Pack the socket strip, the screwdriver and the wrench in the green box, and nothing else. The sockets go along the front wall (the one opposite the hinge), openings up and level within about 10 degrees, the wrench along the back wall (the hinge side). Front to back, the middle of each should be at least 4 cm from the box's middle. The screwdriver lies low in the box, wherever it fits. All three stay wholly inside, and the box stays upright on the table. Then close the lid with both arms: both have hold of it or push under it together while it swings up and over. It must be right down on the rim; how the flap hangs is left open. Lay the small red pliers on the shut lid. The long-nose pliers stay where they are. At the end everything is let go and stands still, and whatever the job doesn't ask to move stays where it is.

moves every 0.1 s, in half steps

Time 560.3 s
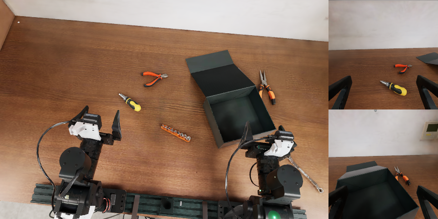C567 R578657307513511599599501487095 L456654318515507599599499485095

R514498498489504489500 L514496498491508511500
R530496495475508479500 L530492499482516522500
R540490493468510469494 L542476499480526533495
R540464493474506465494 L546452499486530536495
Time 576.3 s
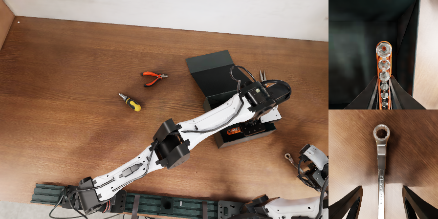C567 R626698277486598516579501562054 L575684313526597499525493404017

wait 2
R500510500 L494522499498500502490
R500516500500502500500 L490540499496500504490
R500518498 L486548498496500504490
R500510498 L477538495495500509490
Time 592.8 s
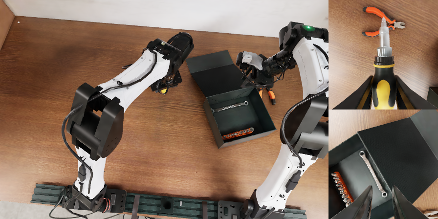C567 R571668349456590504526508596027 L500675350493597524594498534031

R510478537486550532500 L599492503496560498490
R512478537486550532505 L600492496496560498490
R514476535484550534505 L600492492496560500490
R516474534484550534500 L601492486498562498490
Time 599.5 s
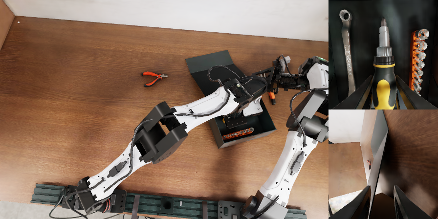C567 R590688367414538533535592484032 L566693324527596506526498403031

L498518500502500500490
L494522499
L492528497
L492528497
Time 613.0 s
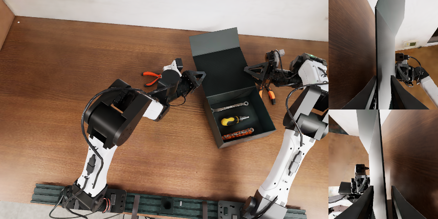C567 R579679370409522535526596507024 L540678363578520559527404497020

R500498502504500500495 L502504500498500500495
R500498502504500500495 L502504500498500500495
R500498502502500500495 L502502500500500500495
R500498500502500500495 L502502500500500498495
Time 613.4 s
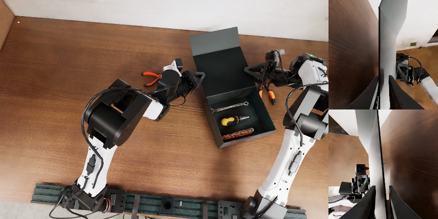C567 R579679370409522535526596507017 L539678364578521559527404498014

R500498500502500500495 L502502500500500498495
R500498500502500500495 L502502500500500498495
R500498500500500500495 L502502500500500498495
R500498500500500500495 L502502500498500500495
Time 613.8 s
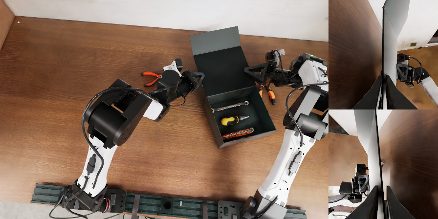C567 R579679370409522535526596508011 L539678364578520560527404498007

R498500500500500500495 L502500500498500500495
R498500500500500500495 L502498500500500500495
R500502498496500498495 L500498500504502502495
R500502498496500498495 L500498500504502504509
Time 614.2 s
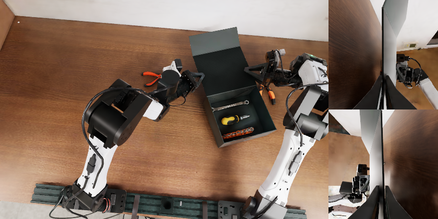C567 R579679370409521535526596510008 L539678364578520560525403501006

R498502498496500498495 L500500500504502504500
R500500498502500500509 L502514498508504503500
R500498496508500499500 L499530494510508503500
R499490494518498496500 L501522492517512504500
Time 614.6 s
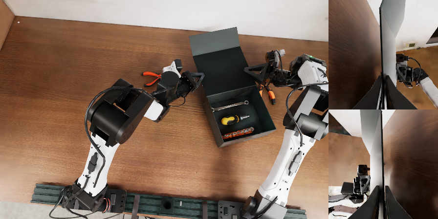C567 R579679371409520536525596510008 L539679364578518560525403497007

R499482490524496497500 L501510490521516504500
R499468490537494492500 L502492486531518508500
R499462492549494486500 L502486484538520512500
R499460494556494481500 L502478482544518515500
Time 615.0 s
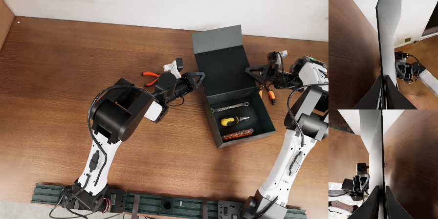C567 R580678369409514538524594523009 L540677364581510557527406478007

R499456488558492477500 L503468477548520515500
R500456486561490469500 L505460471552520516500
R502458486564490462509 L506452467554520516500
R504460479564490458500 L510446461556522516500
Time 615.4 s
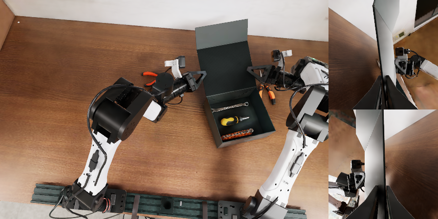C567 R581674368409510540529585544011 L540672362584502554531416454007

R501462474561488457500 L513440456558522515500
R503466471559488457509 L516442448558522515500
R503470471561486455500 L518444444558522515509
R503470471561488457500 L523448437558524513500
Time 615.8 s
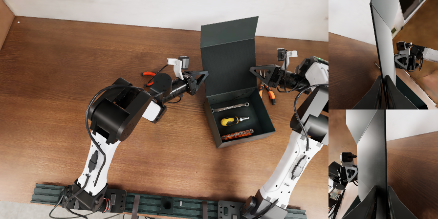C567 R581670366410511541538567564014 L541667359587495548534434432007

R503470471562490459509 L528452430558524513500
R503470471560492463500 L530456428558524513500
R503470473557494467500 L529460424556524514500
R501474474551496470509 L527464422554524514500
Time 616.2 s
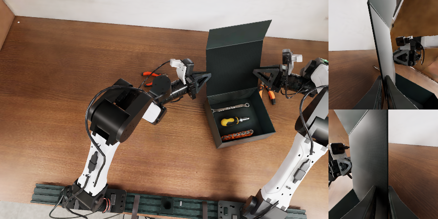C567 R583667362411511544544546577016 L542663355590489542535458416007

R501476472547496472500 L527468420554524514500
R501478470539496475500 L529472418554524514500
R500482468534496480500 L529478416552524514500
R502486466528498481500 L530482414552522516500
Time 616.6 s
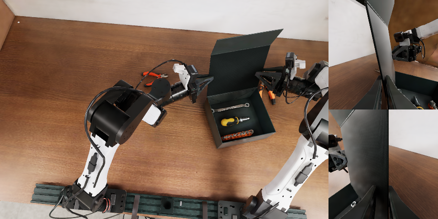C567 R584665359412511546547530583017 L543660350592486538535481408007

R502488464522498481500 L532486412552522518500
R500494462510496485509 L532490412552522518500
R499498460499496488500 L532494410552522518500
R499502460493498491500 L530500408551524520500
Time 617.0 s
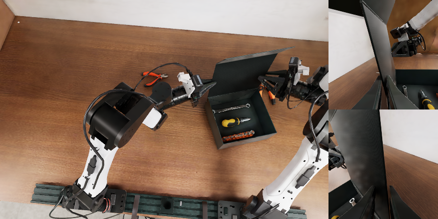C567 R585664354413511548549520585019 L545659344593486533534510407008

R497504458487498493500 L530506410551522520500
R497508460487498493509 L530512408551522522500
R497512460489498493500 L530516408551522522500
R505518457491500491538 L530524410551522522500
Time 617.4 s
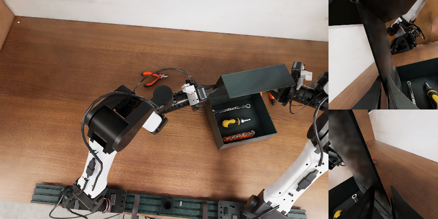C567 R587664351414513549551519584022 L546659340595487530532532411009

R513522452495500489537 L530530412549522523500
R523522459508500479496 L522538427541516519500
R538512465525500469495 L505542455532504518500
R542504479526502465495 L500556466522502520500
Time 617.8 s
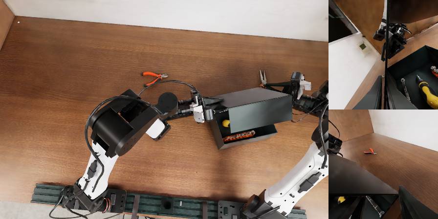C567 R591671344416520550553515584046 L551663328598491518520559422007

R541496485524502463495 L502566468514502520500
R540484493512506468495 L501572472508502521514
R540478497505508475500 L499574472507500521509
R526476497499508488500 L497568472508500519500
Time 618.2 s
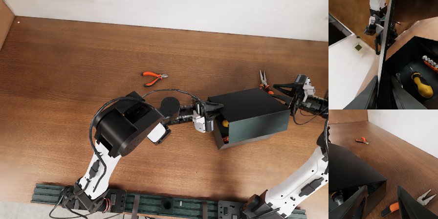C567 R598672344421530554556498583041 L552669324599497515513570430017

R512478497497506494500 L497566472510502517500
R502480496 L495564476512500517500
R499480494 L494554483514500516500
R497480492 L486534487514498513500
